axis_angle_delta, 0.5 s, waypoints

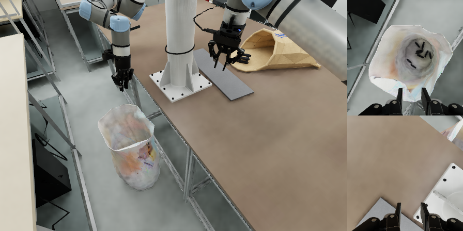R 10 -247 225, -7 7 -100, -55 83 10, 33. L -332 57 51, -23 -10 -97, 84 49 -25, 33. Camera -474 -682 634, 34 57 -75, 85 -52 -2

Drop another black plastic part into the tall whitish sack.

right position: 0.0 0.0 0.0; rotation: -0.12 -0.90 0.41 0.1; gripper: 3.3
left position: 19.2 7.0 5.4; rotation: 0.13 -0.07 -0.99 11.4
